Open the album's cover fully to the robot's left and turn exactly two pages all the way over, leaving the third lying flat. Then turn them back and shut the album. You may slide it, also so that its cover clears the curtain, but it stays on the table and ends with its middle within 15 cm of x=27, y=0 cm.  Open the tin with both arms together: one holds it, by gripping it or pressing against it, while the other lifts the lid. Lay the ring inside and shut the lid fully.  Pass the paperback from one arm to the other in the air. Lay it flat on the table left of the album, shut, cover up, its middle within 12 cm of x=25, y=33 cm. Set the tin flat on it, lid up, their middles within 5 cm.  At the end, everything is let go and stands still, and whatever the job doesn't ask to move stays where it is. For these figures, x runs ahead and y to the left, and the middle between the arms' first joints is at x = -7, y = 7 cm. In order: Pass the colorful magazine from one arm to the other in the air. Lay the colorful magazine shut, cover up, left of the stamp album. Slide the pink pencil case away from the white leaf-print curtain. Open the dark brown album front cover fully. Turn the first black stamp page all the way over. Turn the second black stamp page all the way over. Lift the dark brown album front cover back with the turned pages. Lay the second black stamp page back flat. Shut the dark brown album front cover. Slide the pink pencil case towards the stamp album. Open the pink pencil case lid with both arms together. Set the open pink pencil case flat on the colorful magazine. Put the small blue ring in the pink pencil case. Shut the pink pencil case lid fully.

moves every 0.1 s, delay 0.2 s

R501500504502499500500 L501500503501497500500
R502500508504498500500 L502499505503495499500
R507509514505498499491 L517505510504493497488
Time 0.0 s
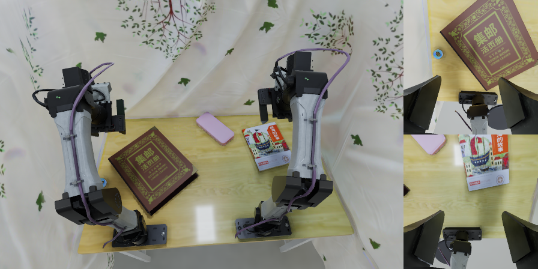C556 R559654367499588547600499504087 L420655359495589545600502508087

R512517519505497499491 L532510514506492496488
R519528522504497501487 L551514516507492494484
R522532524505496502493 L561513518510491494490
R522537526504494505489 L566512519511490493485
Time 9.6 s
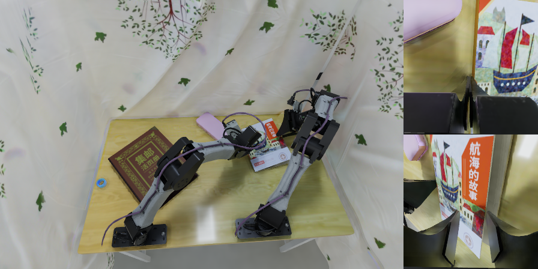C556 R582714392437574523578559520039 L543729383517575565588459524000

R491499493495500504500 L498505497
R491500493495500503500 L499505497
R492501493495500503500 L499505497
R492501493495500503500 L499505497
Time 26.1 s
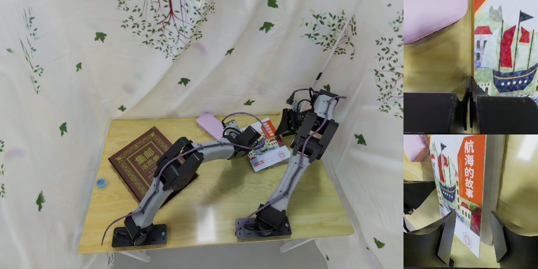C556 R582715393437574523577559522051 L542729383514575564589462524000

R506511507502499494500 L502504499
R505509507502498494500 L502504499
R505508507502498494500 L502504499
R505508507501499494500 L502504499
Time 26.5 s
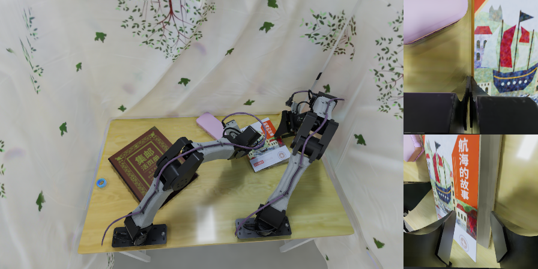C556 R582717393437574523578559522051 L542729383514575564589462524000

R505507506501499495500 L502504499
R503506504501499496500 L502504499
R503503503 L502504499
R502501502 L502504499
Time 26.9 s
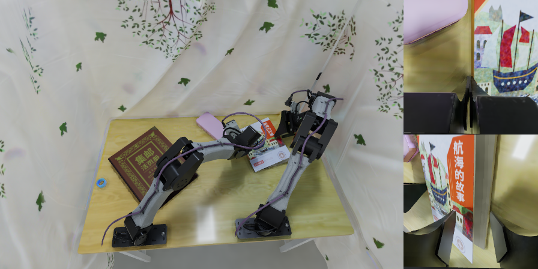C556 R583719394440576523580556523051 L542729383514575564589462524000

L502504499
L502504499
L502504499
R499499500 L502504499
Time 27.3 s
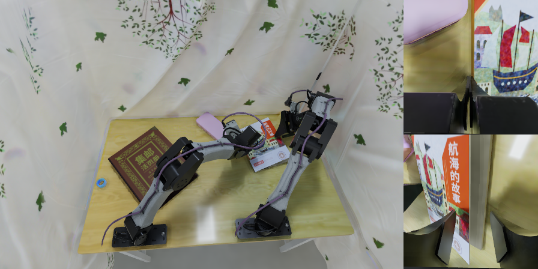C556 R583720394441577523581554524051 L542729383514575564589462524000

R498499501 L502504499
R495499500500501502500 L502504499
R492499499500501503500 L502504499
R487499496499500504500 L502504499
R482499494499500506500 L502504499
R480496494500500506500 L502504499
R480493495501500506500 L502504499
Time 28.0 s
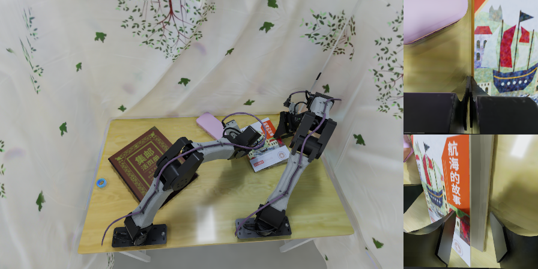C556 R582721394440577522580555523051 L542729383514575564589462524000

R484487497502501505500 L502504499
R485486496501500505500 L502504499
R486482496501500506500 L502504499
R486479496500500507500 L502504499
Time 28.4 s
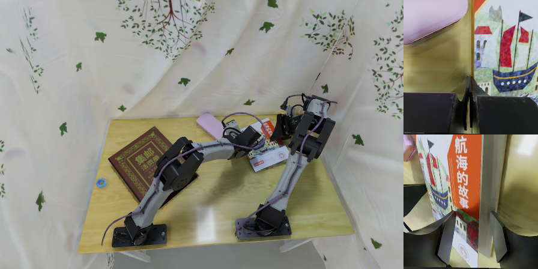C556 R578723392437575520578559521051 L542729383514575564589462524000

R487474495500500509492 L502504499
R487470496499500510492 L502504499
R490470499501500509495 L502504499
R493473501501501508500 L502504499
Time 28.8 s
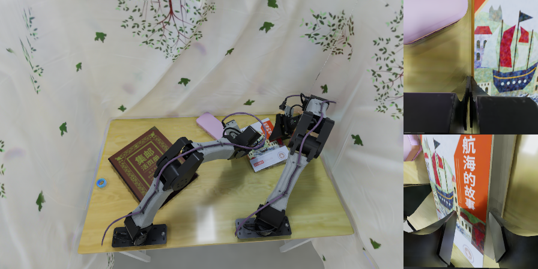C556 R576721391435574518576562520046 L542729383514575564589462524000

R492481498501500507500 L502504499
R493485497501500507500 L502504499
R493488497501500506500 L502504499
R493488497501500506500 L502504499
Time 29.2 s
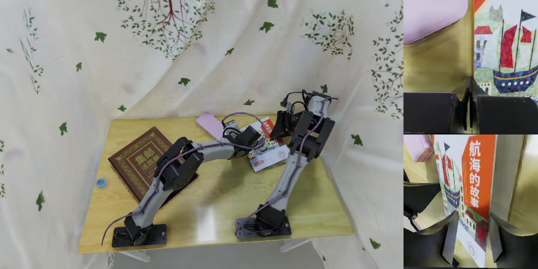C556 R576717392434573519575563520043 L542729383514575564589462524000

R493488498501500506500 L502504499
R493488497501500506500 L502504499
R494489498500500506500 L502504499
R496491498500500504500 L502504499
R498493499 L502504499
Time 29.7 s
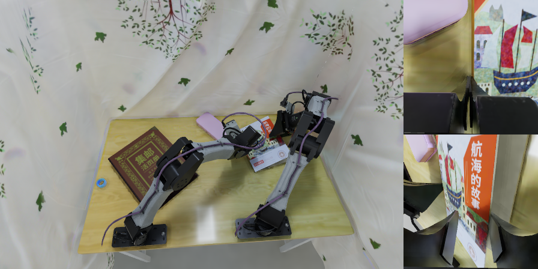C556 R575716392432571519573565521043 L542729383514575564589462524000

R499498499 L502504499
L502504499
L502504499
L502504499
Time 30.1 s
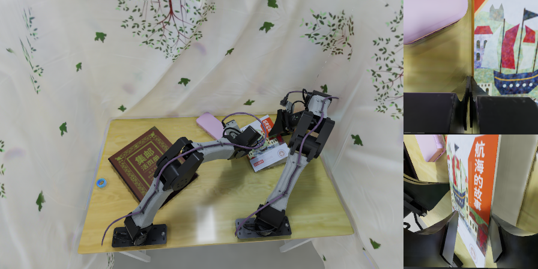C556 R573714391429568519571568521043 L542729383514575564589462524000

L502504499
L502504499
L502504499
L502504499
L502504499
L502504499
R500499501501501501500 L502504499
R498497502502502503500 L502504499
R495493501503504509493 L502504499
R493490500503507514493 L502504499
R492489497503509519479 L502504499
R491488495503510521483 L502504499
R492489495502509518476 L502504499
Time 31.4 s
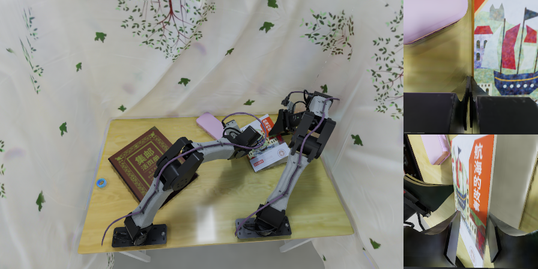C556 R573713392426563523567572519034 L542729383514575564589462524000

R492489495502508516486 L502504499
R494490497502506511486 L502504499
R496494497502503506492 L502504499
R498498498 L502504499
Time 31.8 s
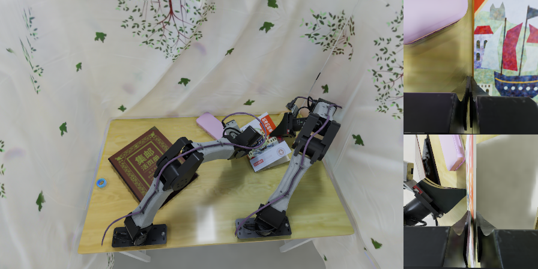C556 R571710390418549531554583513006 L542729383514575564589462524000

R499498498 L502504499
R498498499 L502504499
R498498499 L502504499
R498498499 L502504499
R499498499 L502504499
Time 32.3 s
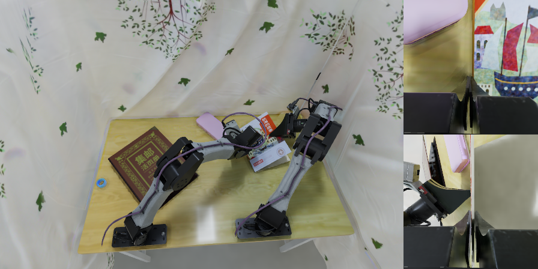C556 R571710390417546532552585512004 L542729383514575564589462524000

L502504499
L502504499
L502504499
L502504499
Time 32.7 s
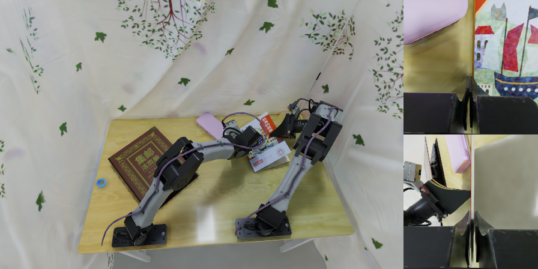C556 R571710389417545534551585513004 L542729383514575564589462524000

L502504499
L502504499
L502504499
L502504499
L502504499
L500503498498500500500
L498503496497501501500
L493491494497501501500
L489479491497501502500
R500499500 L484461489498502500500
R499499500499501501496 L480442489499502498500
R499490499498503503496 L479423496504502491514
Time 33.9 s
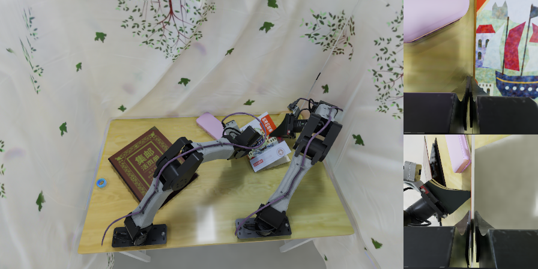C556 R570709389417545533552585514004 L541729381515577562590463524000

R499481498497505505496 L483405507510501482507
R500464497497510507496 L480397514515501472514
R501449496496516509496 L478397516518501466508
R501435495495522511496 L476403517520501462520
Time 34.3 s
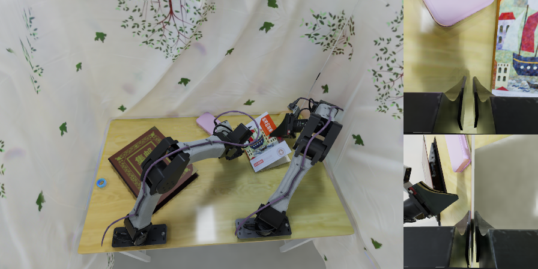C556 R570709389418546533553584514004 L530720374516582555591466525009

R503427496495528514496 L476406519521502460513
R504425496496531516496 L475408519523503458520
R503425498496533518496 L472408519524503457514
R500425498498533519496 L469408518526503457521
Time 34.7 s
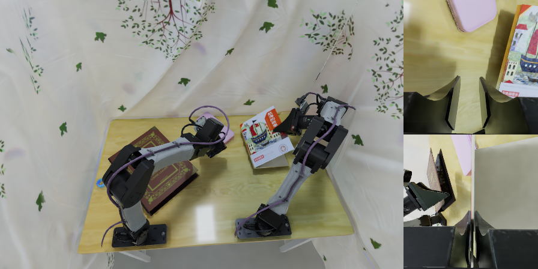C556 R571693386426549546557582506004 L514707373534575557579444526030

R498423498499532520496 L468408518527504457513
R489424498502526522496 L464407517528504458520
R482426499504521522496 L461407515528504459513
R469438502506511524496 L458407514529502461521
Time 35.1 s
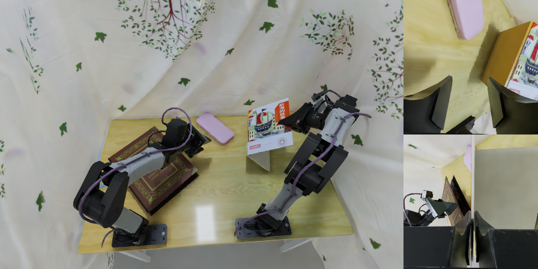C556 R571674382442547567554583489004 L497700375552558562556421526055

R460446505508503524496 L457408512530502463514
R449459509510494525496 L464414511529501468516
R444466509512488526496 L470419509528501472508
R441473507512485527496 L485431507524502480505
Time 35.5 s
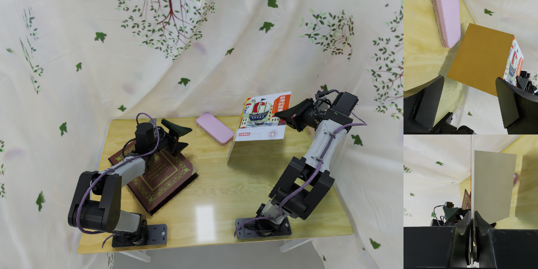C556 R562661380449538577542589484004 L480691379563534570524406524080

R440473505513482527496 L494444505520502486500
R439474503513481526496 L499450504519501492500
R438475500513480525496 L499455504518500495500
R439480498511480524496 L498458504517499497500
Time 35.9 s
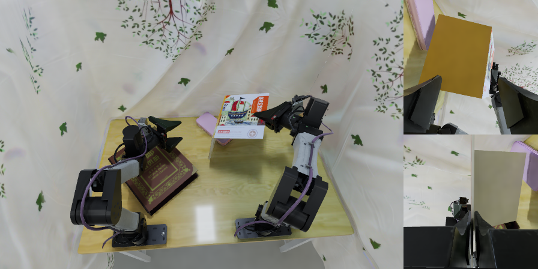C556 R544665383436524573524597489004 L474683381567517572505402518086

R439488498508479524496 L498461504516499498500
R448498499503481521496 L497462504515499498500
R456503499500484518496 L497462504515499498500
R475493499502490512496 L497464504515499499500
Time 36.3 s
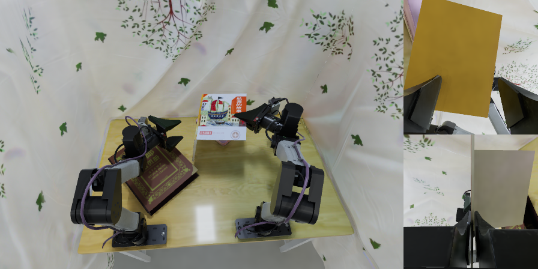C556 R525667384423508563506600495004 L475682381568514572503401516086

R491482500505495508496 L498467504514499499500
R501477502507499506496 L499471503512499500500
R503482503506500505496 L499476503510499500500
R503485503504499504496 L499484502507499500500
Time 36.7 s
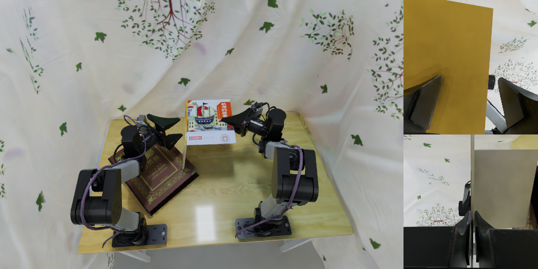C556 R515671383416502554497600492004 L474677382568508573501401510086

R503488503503499504496 L499494502
R503491503502499503496
R503491504 L499503501
R503491503503501501496 L499503501
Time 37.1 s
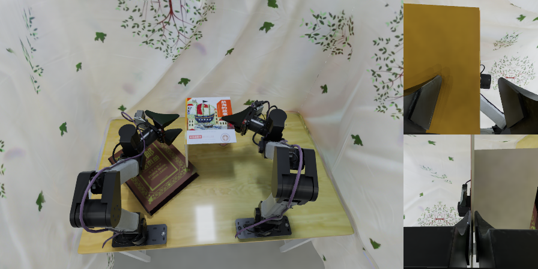C556 R515669383415499553495600494004 L474672382568502574501400502086

R502491503503501501496 L499503501
R501493503 L500503501
R500495503 L500503501
R500497503 L500503501
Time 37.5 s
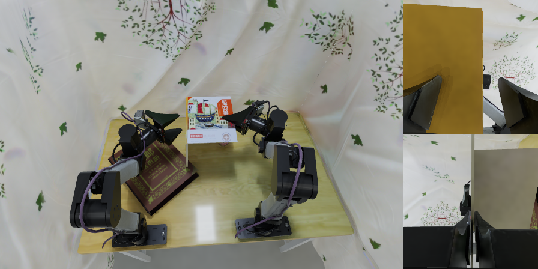C556 R516668383415497553493600494004 L474671382568502574501400501086

R500499502 L500503500
L500503500
L500503501
L500503500
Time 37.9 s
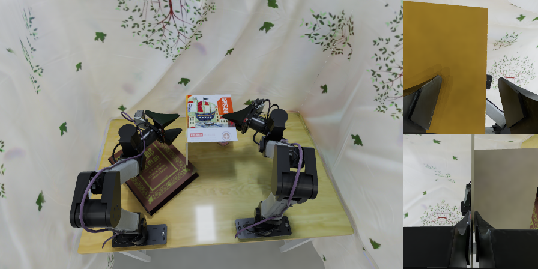C556 R516666383415496553493600496004 L474671382568502574501400501086

L500503501
L500503500
L500503502498499500500
L500503503499498500500
L506503504499497500500
L513503505499497500500
L523503505
L529503505
L532504506
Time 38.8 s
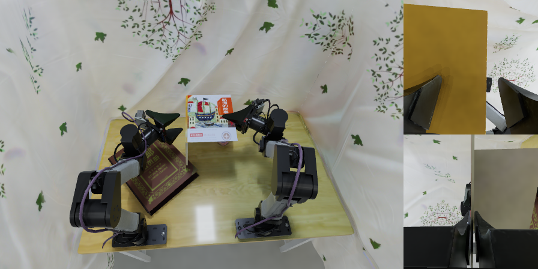C556 R516667383415496553493600496004 L476671383566502575501400501086

L533504506498499501500
L531503505499500501483
L528502504498500501483
L523500503499501501472
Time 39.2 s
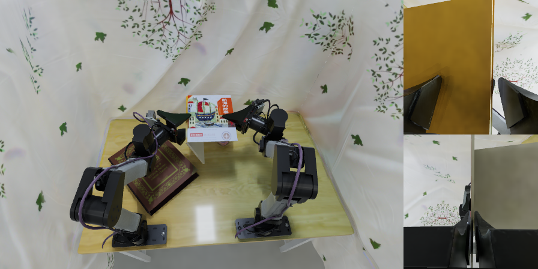C556 R516667383415496553493600495004 L486672383566503575501400503083

L520497500499502501482
R498501498 L517496498499504501471
R497500497 L516498495498505501481
R497500496 L515496493498506501470
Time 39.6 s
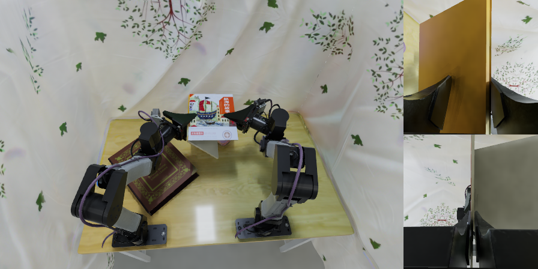C556 R517667385417496556493600496004 L490671385563502578501400502052

R497500495 L514497492497506501480
R497500495 L514495491497506501472
R497499495500497500496 L514496490497506501481
R497499495500497500496 L514497490498506501480
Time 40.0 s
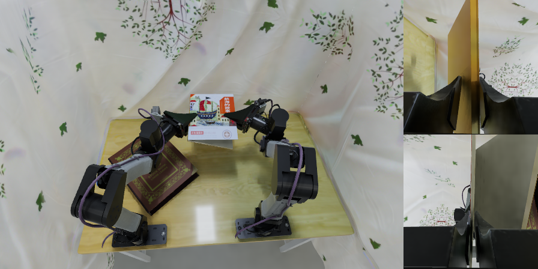C556 R518667385418496556493600496004 L490668387562502578501400501023

R497500495499497500496 L514498490498506500485
R497500495499497500496 L514498490498506500485
R497500495499497500496 L514498490498506500485
R497500496499497500496 L514498490498506500490
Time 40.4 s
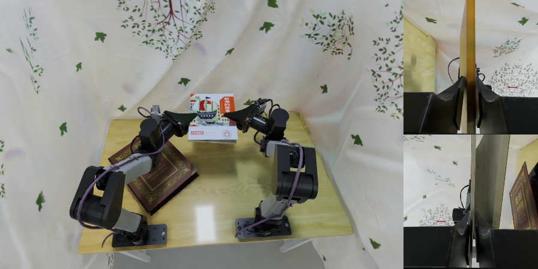C556 R518667385418496556493600497004 L490667387562502578502400501016

R497500496 L514498490498507500490
R497500496 L514498490499507500490
R497500496 L514498490499507500490
R497499496 L513498490499506500490
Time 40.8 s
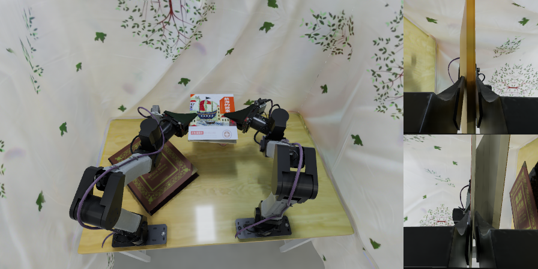C556 R518667385418496556493600496004 L490667387562503578502400502016

R497499496 L513498490499506500490
R497499496 L513498490499506500490
R498499496 L513498491500506500490
R498499496 L513498491500507499490
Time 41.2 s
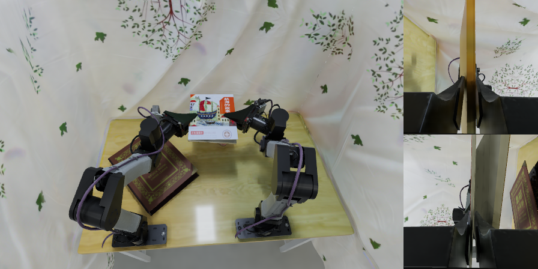C556 R518667385417497556493600495004 L490667386562504579502400503016

R498499496 L513498491500507499490
R498499496 L513498491500507499490
R498499496 L513498491500507499490
R498499496 L513498491500507499490
R498499496 L513498491500507499490
R498499496501498500514 L513498491500507499490
R498499496 L513498491500507499490
R498499497 L513497491500507499490
R499500501504501498490 L512492492503506498490
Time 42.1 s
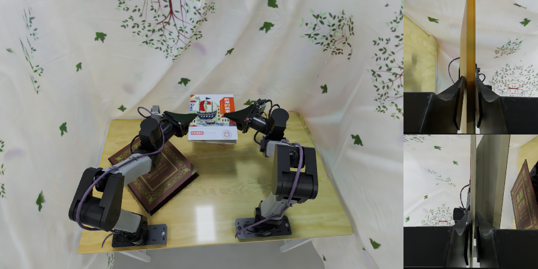C556 R517667384416497555492599493011 L490668386562505578503400504016

R500500503504502498489 L510491493503505498490
R501500504504503498493 L509493494503505499490
R501500504504503499500 L509495494502505500490
R501500504503503499500 L509495494502505499490
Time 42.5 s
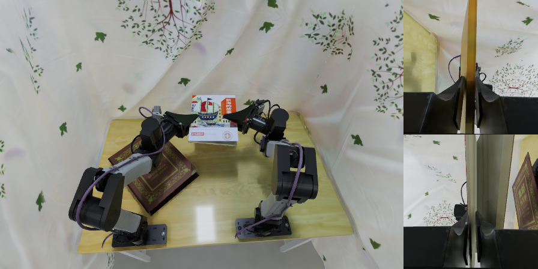C556 R517667383415497552492599492007 L491668386563505578503400505016

R501500504503503499500 L509495494502505499490
R500500503503502499500 L509495494502505499490
R500499501503501499500 L508495494502505499490
R506499498503501499500 L509495494502505499490
R511499495503500499500 L509495494502505499490
R521499492504500499500 L510497491501507500490
R529499490503500499500 L510499489501508500490
R534502491501503499500 L494501488499508500490
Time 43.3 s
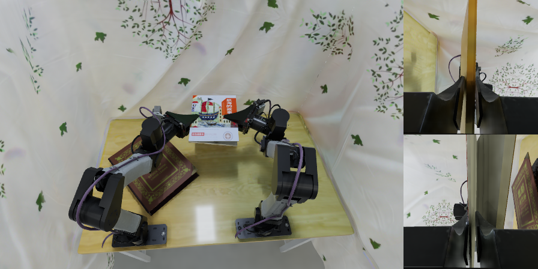C556 R518667382414497551492600494006 L492668385563505577502400505016

R536505495499506500494 L477504489497507501490
R535509509502512497514 L451506490495503506490
R535512523506517495505 L428507492494498511490
R531516546515523487510 L409505495496491519490
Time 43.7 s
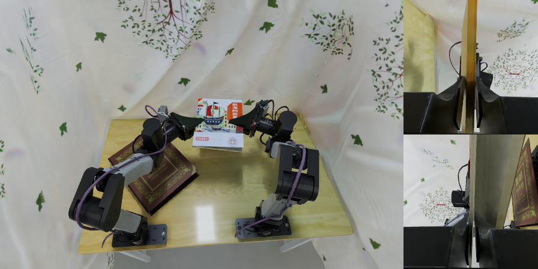C556 R522666376409497542495600496005 L496668379575506566503400505015

R519521560522523479500 L411503491499491525488
R507529571526522471514 L418500485501494532489
R498544573525521465510 L423496479502497535489
R493561570521517460515 L425495473502498537489
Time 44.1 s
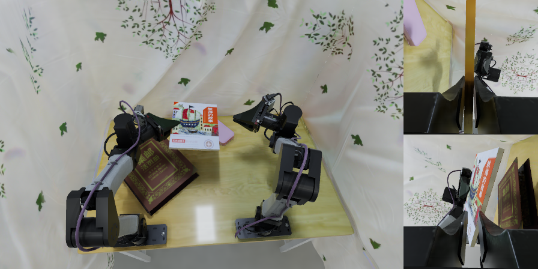C556 R525665383413499549507598516017 L471668379569520569519402509011

R493573566519515455510 L426499469501498538490
R493580559519510449516 L426502466499497538490
R494585551519505445510 L427503466498497537490
R495588541520498441515 L435505471497497531490
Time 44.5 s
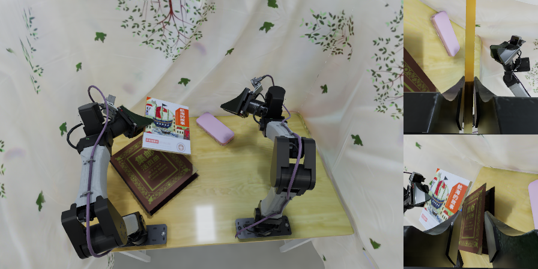C556 R515671400416510554538582544036 L447661376556536575551414503011

R497590534519492438510 L442509477496495526490
R499589525519485436512 L459513481494496517490
R502587519518479435506 L471511485495496511490
R507583512516473436500 L481508489495496506490
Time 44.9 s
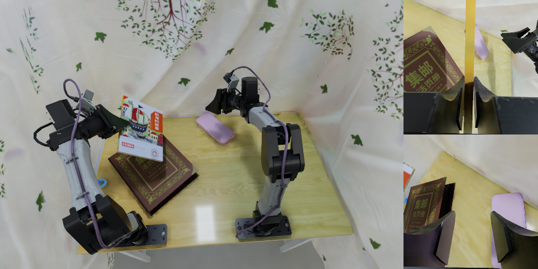C556 R502686412422535552562542566054 L429658371541547578574433501011

R511580507515469437500 L485507491496496503490
R514574502513464439500 L486505493496495502490
R515570498511460440500 L486505493497495502490
R514562498509458444500 L486505494497495502490
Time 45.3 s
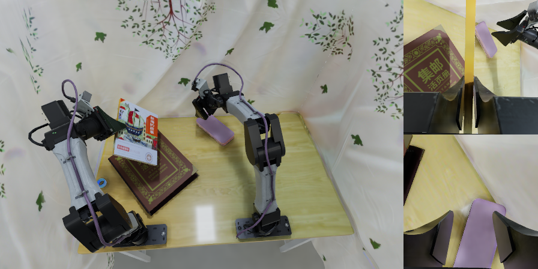C556 R490700417432561541548494588059 L427659370539550577578437501011

R515557498507458448500 L486505494497495502490
R518550499505465456500 L488504495497496501490
R520545501503473463500 L493502496498497501490
R530540499499484471500 L497501498
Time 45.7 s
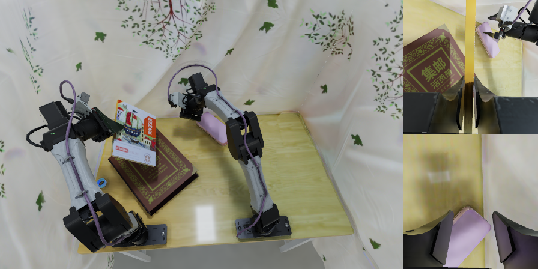C556 R480708419447580529501467594059 L424660369536552577579438504011

R536535499497492477500
R541533498495497481500
R539531500495499484500
R537530501495500485500
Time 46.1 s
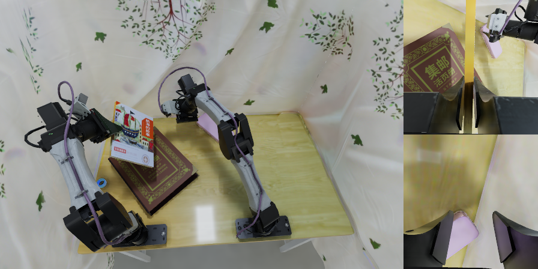C556 R476711419455586524478463590059 L423660368535553577579439507011

R536530502495501486500
R532527501495501487500
R527520500496502490500
R517508500498501494500
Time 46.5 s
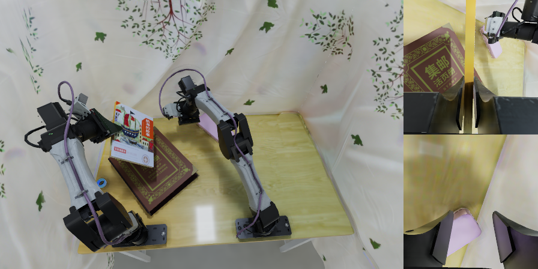C556 R480715419461589521474467591059 L423660368535553577579439507011

R505500499
R498498498
R496497499
R497497499
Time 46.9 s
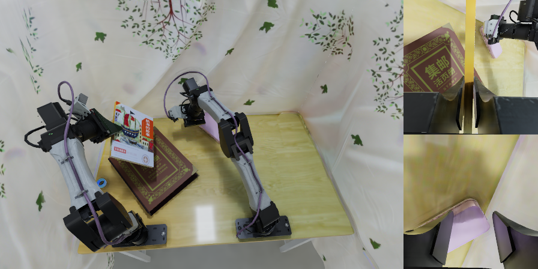C556 R486719419468593520473471592059 L423660368535553577579439507011

R498497500
R498497500
R498498500
R498498500
R499498500
R499498499
R499498499
R499498499
R499498499
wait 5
R499499499
R499500499
R498506499499500500500
R497511499498500500500
R497518499497500500500
R498524499496500499500
R499528499495500499500
R500532499495500499500
R500528499495500499500
R500522500496500499500
R499518500
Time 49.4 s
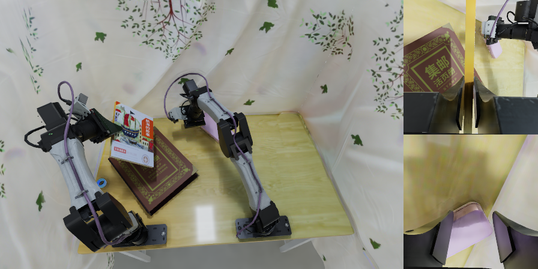C556 R486722419468593518472473592059 L423660368535553577579439507011

R499516500
R500516500
R500516500
R500515500
